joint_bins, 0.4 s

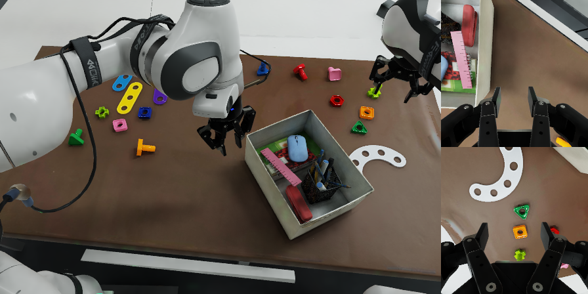R joints -17 -5 15 -109 -2 103 -156, 531 -425 254, -3 -7 -100, 41 91 -7, 70. L joints -25 0 -24 -105 -13 102 104, 352 -19 239, -19 -13 -97, -56 83 0, 41. Camera -8 -38 847, 51 6 -86, 9 -100 -2

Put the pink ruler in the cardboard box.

128 128 128 128 128 128 128 204 128 128 128 128 128 128 128 121
